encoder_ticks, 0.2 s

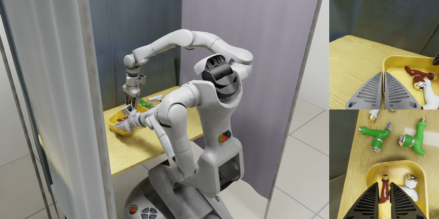R joints 39 7 -144 -60 -109 26 -48, 599 9 71, 11 3 -99, -98 -18 -12, 31. L joints 91 -5 17 -138 -18 55 42, 516 169 62, 81 18 -56, 27 -96 9, 4. Camera -848 954 1235, 63 -53 -56, -64 -77 0
2497,2131,408,1364,806,2345,1507,31,3088,1987,2239,481,1847,2670,2529,4

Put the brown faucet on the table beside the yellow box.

2467,2135,404,1377,798,2339,1521,33,3088,1987,2239,481,1847,2670,2529,0
